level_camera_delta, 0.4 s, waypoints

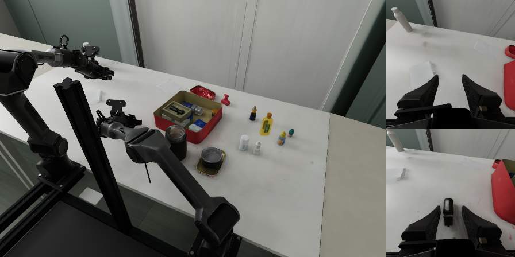R -286 675 813, 11 53 84, 99 -2 -12, 49. L -395 530 933, 13 71 69, 98 0 -18, 54. Camera 703, 0 67 74, 100 0 0

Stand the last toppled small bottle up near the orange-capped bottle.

R495515512500497501500 L500500500500500500501
